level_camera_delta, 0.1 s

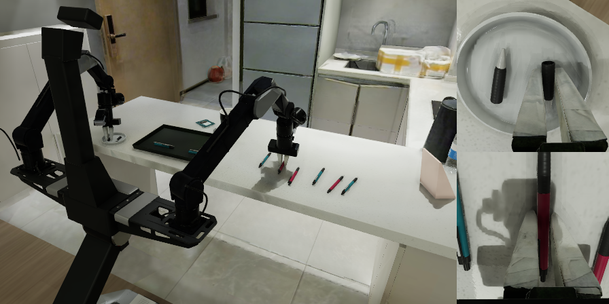R 214 651 1102, 10 96 26, 93 0 -38, 10. L -538 646 1328, 2 96 -27, -100 1 -6, 10. Camera 662, 0 48 88, 100 0 0

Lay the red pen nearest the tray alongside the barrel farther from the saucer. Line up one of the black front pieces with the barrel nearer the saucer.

R500500500500500500493 L500500500500500500494
